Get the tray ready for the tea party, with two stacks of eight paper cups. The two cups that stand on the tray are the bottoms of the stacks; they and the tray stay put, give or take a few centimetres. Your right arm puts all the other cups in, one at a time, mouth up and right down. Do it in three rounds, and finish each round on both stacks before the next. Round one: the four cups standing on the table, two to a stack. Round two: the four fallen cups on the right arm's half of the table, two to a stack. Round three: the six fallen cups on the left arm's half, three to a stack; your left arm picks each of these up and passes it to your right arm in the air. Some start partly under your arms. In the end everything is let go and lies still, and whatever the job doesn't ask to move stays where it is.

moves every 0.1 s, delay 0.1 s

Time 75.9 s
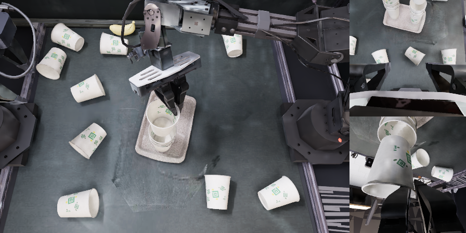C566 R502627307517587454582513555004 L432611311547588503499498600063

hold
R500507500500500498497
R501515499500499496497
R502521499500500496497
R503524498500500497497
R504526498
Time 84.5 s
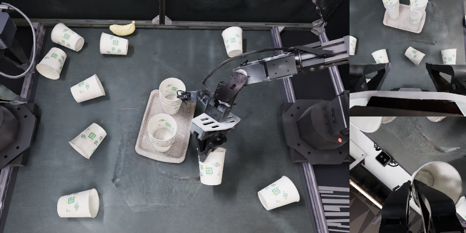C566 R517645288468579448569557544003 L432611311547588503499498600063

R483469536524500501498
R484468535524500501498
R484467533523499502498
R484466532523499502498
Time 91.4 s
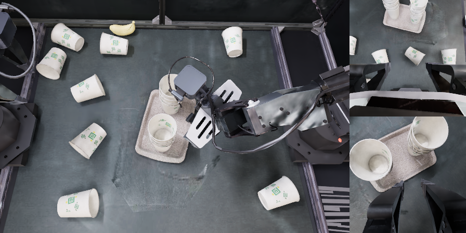C566 R514637310461582541559488580025 L432611311547588503499498600063

R527505468502491503500
R519503476502493502500
R520504478502493502500
R523505476501493502500
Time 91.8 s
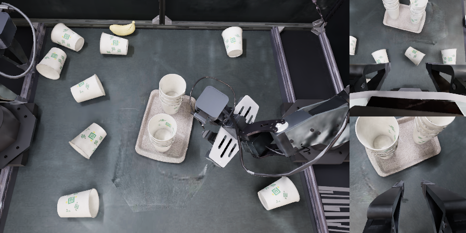C566 R522638301455580539552488584025 L432611311547588503499498600063

R528507471502492503500
R520505477501493502500
R521506479502493502500
R525508479502493502500
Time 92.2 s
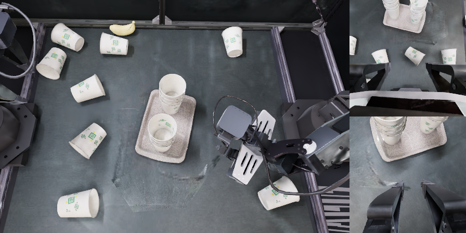C566 R532640292449578535545489589025 L432611311547588503499498600063

R531509473502491502500
R522507480502492501500
R522507483502493502500
R526509483502493502500
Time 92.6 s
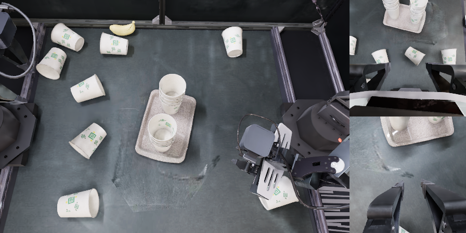C566 R541642285444577531538490592025 L432611311547588503499498600063

R533511477502490502500
R535512477502489502500
R535512478502489503500
R532511482502491503500
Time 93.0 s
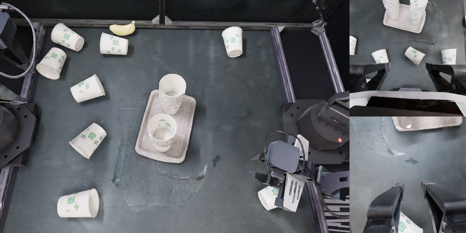C566 R551645278439575525528491596025 L432611311547588503499498600063

R531509481502490503500
R533509482502490503500
R530508483502491503500
R530506482502491503500
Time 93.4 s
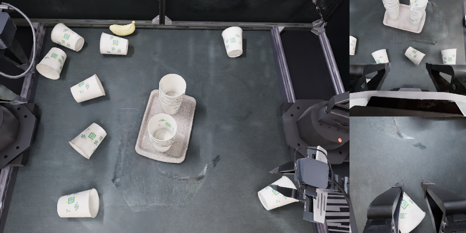C566 R564648270433573516516493598025 L432611311547588503499498600063

R532506482501490503500
R531506482501490503500
R533508483502490504500
R534509485502490504500
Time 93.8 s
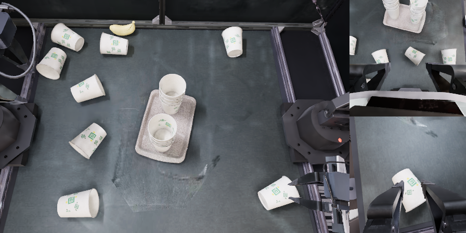C566 R574649264430571508507496600025 L432611311547588503499498600063

R532510488503490504500
R532513492503488505500
R533518497503487507500
R527516500503489507500
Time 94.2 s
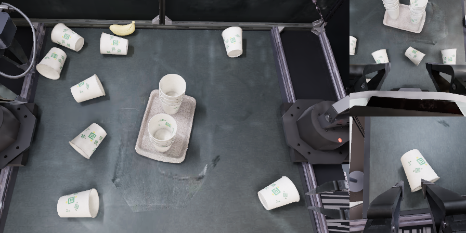C566 R586653260426567498494496600025 L432611311547588503499498600063

R517518506503489508500
R508520511502489508500
R506520512502489508500
R504516510502491507500
